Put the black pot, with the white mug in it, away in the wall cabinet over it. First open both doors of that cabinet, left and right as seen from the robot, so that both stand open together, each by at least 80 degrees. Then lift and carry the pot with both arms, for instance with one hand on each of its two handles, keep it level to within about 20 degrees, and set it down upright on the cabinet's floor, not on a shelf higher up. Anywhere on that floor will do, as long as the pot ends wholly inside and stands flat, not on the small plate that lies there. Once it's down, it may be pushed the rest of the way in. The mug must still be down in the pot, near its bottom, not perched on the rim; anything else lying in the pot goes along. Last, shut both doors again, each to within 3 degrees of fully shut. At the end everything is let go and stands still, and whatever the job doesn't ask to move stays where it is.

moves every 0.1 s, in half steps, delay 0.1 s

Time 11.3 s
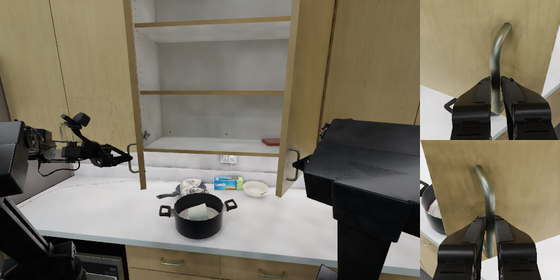C514 R567553391453525585587498549005 L434552405568529567570502428008

R562506458490496499500 L419512483490500503500
R543506471494496501500 L442512489492500501500
R545506473494498503500 L441510493492498501500
R553506472492498503500 L433510494492498503500
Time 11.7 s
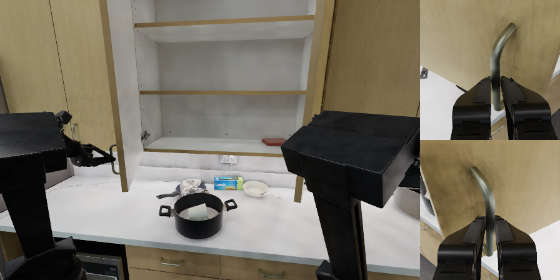C514 R577553385453530583587497549005 L422553403566534567570502429008

R566506466490500501500 L417510494490498503500
R549506474492502503500 L431510496492496501500
R552506476492502503500 L431510498492494501500
R557506475492502501500 L426510501492496503500
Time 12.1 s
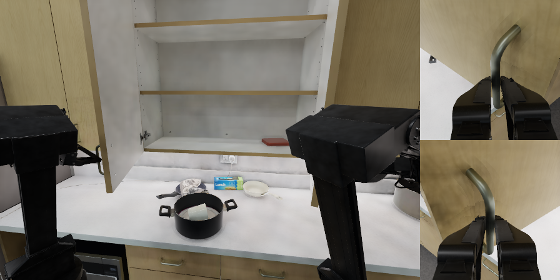C514 R586553381454534582587498549005 L411553402565539566571501429008

R571506471492502501500 L412510504492496503500
R558506477494504501500 L430510504494494503500
R558506479494506503500 L428510506496492500500
R564508480492504503500 L425510509496494500500
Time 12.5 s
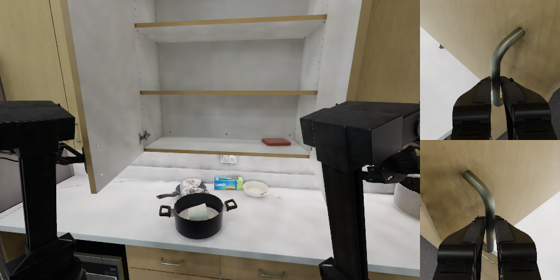C514 R596553377455537581587498549005 L400553402563544565571501430008

R564506480494504501500 L425510511498494500500
R570508482494508501500 L423508513498492500500
R571508484494508501500 L425510515498494498500
R563506485494506501500 L433510514
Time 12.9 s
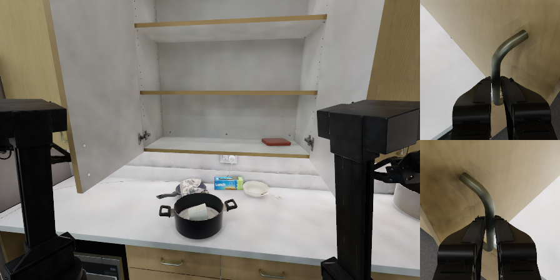C514 R605553375456541580587498549005 L389553404561546565572501431008

R555508487496506500500 L443508513
R537508490496506502500 L461508509
R527508491498504504500 L475508507
R517508492498504504514 L482508504502496498514
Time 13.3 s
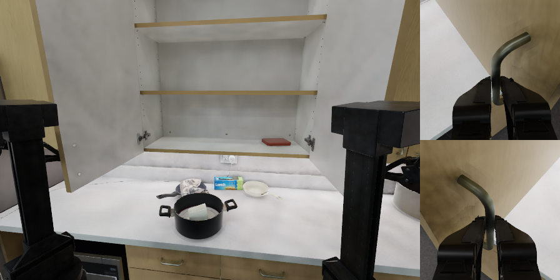C514 R612553374458543580588498548005 L381553406560546565573501432008

R513508492498504504513 L488510501500496498510
R511506495500504504508 L490508501500496496505
R509506495500504504500 L490508501
R509508495500504504500 L492508501
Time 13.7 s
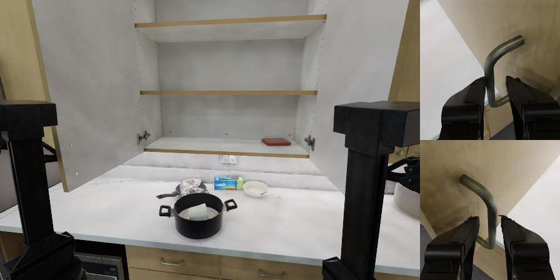C514 R613553374458543580588498548017 L380553406560547565573501432018

R508508497500504504500 L492508501
R511506491 L487506493
R514504482 L482504486
R518502466500504502500 L472502471
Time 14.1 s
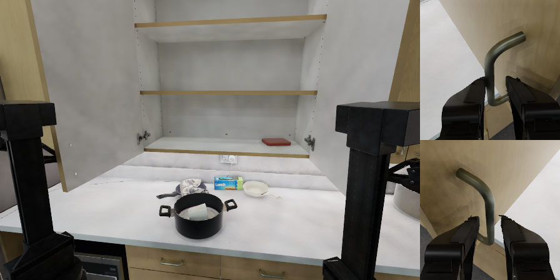C514 R615554372458543580589499546017 L379554406560546566574500433018

R521502455498506500500 L465502460500498500500
R516508448498508500500 L468506451500494502500
R506512451498508500500 L478510452500492502500
R501512456498508500500 L489512457498492500500
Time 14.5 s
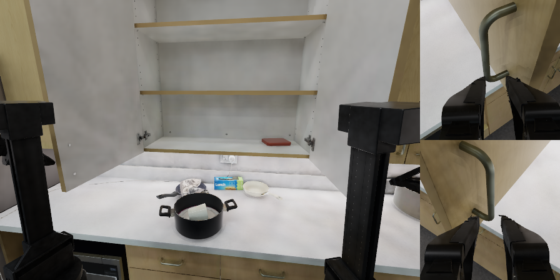C514 R618554365462543582590499543017 L374555399558546567575500434018

R494512464498506500500 L496510464498494500500
R491510473 L499508472
R489510479500502502500 L501506478500496500500
R492510481500504502500 L502506480
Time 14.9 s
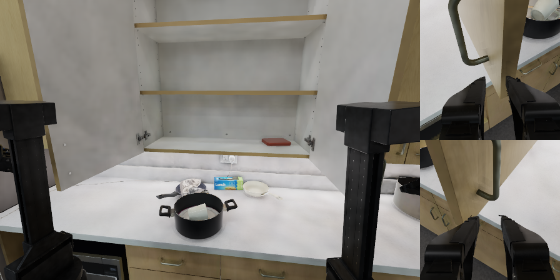C514 R619556359465544583592499539017 L372557394556546569578500437018

R492508483 L502506480498496500500
R492508483498504500500 L502506480
R490508483 L504506481500496500500
R492506485 L504504483
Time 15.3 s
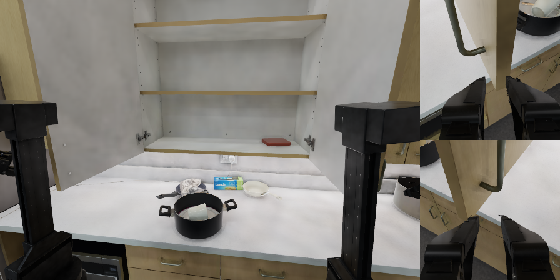C514 R619557356467544583593499537017 L371557391554547570579500438018

R493506489 L505504487
R493506495 L503502494
R492506499 L505502495
R492506499 L506502497
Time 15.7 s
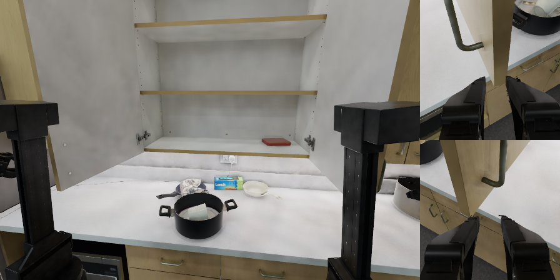C514 R619557355467544583593499537017 L371558389554547570580500439018

R492504499 L506502497
R494504499 L506502497
R494502499 L504500498
R496502498
hold
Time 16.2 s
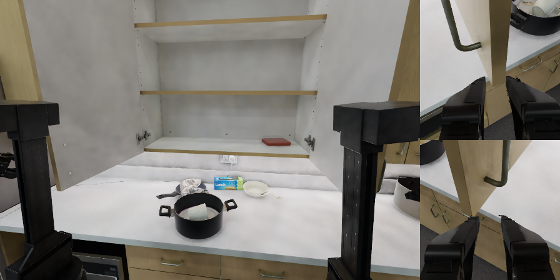C514 R618557355467544583593499537017 L372558389554547570579500439018

hold
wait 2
R492510501502500498500 L506512499500500504500
R484522502503500494500 L512522497503502506500
R470544502505498489506 L518542496507504509505
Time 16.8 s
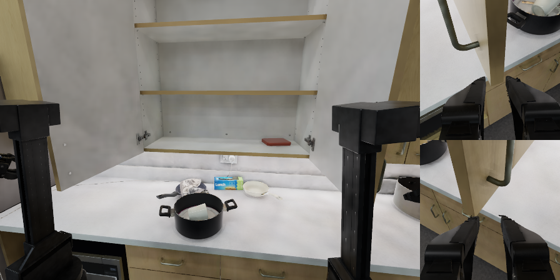C514 R617558355467544584593498537017 L372559389553547570579501439018

R460558501504496485506 L523558493510504513505
R464554500503496488500 L521552493507502511500
R464556500503496488500 L523554493507502511505
R460562501505496487500 L525560493508504513505
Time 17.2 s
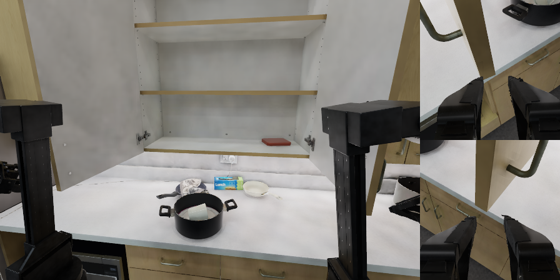C514 R610567355469544584591488540023 L376567388552547571577511437023

R454570501506496485500 L527566493510506513500
R468550500503498492500 L519546494505504507500
R464550502503498492508 L524548495505504507500
R458556505505496487508 L528558497507504511500
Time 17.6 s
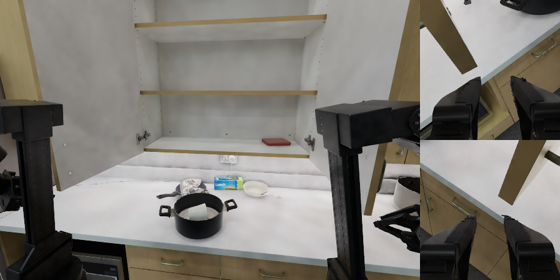C514 R603577355471544585588478542025 L381576387551547572573521435027

R451566508506494485500 L534568498510504513500
R466546506503496492500 L524548499505502505500
R465544514503496492500 L531546504507504505508
R456550523507494487500 L542552511509508511508
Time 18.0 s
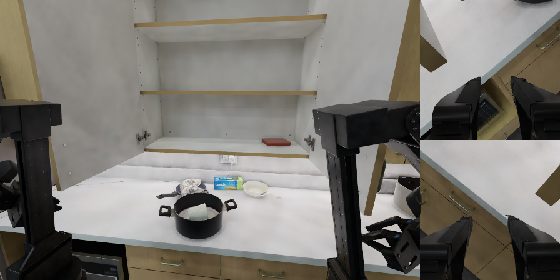C514 R596586356472544585584468544031 L385585386548547574569531435029

R445558529508492483500 L552560516510510515505
R442556537508490483508 L563558523510510515505
R440554541506490483508 L568556526512510515500
R442550541506490485505 L568550526511510511500
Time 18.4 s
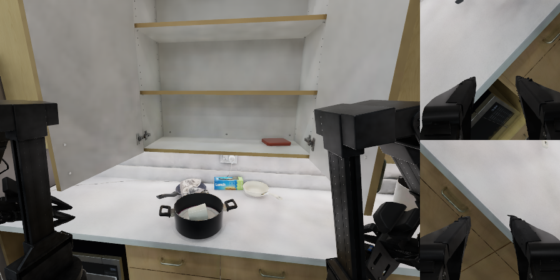C514 R589594361475544586576454545036 L393594389546547575561545434037

R442550541506490485500 L568550526509510511500
R440550541506490485500 L570550526510510513500
R449540532503492492500 L555540520507508509500
R451540532503492492505 L555540520505508507505
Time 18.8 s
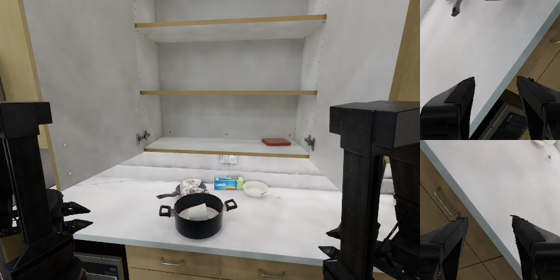C514 R580602369476543587566441547039 L403602394546545577550558436039

R448542536505492489505 L557544521507508509505
R446544551505488487500 L561544525509508511500
R445542559505484489500 L556542528509506511500
R461530541502490496500 L538530518
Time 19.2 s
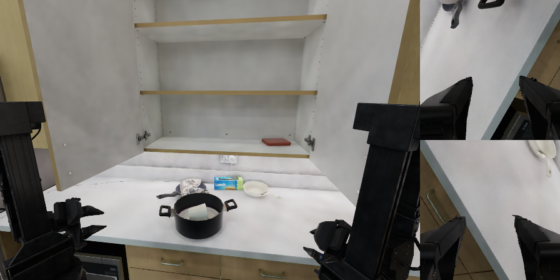C514 R573608377475542587555432548043 L411608400544543578541568439043

R469524546504490496500 L532526516502502502500
R479520559507488493500 L528524519504502504500
R470520566507482491500 L535524522506504503500
R468520570509480491500 L537524524509502505500
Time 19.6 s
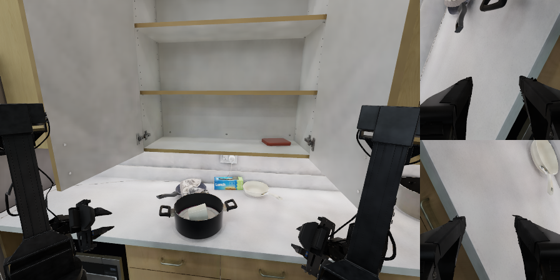C514 R569613386472541587547427549043 L414612404542541581536574443043

R468522574509480491500 L535524526509502507500
R467524576511480489500 L535524526509502507500
R476516553507486493500 L526518517
R474516551507486493500 L524518519504502504500
